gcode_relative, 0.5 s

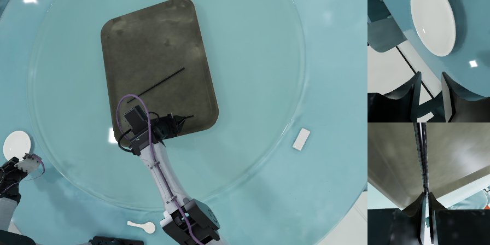R 469 -5 51, 45 -13 -89, 88 22 41, 5. L 282 687 54, 63 50 -60, -47 -37 -80, 30. Camera 304 -209 909, 17 22 -96, 4 -98 -21

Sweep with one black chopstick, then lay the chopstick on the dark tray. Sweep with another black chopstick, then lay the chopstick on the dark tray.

T1 G91 G1 X-0.7 Y0.0 Z-15.5 A0.0 B0.2 C-0.2 S17.3
T2 G91 G1 X0.5 Y0.3 Z-1.8 A0.1 B-0.4 C0.1 S30.2
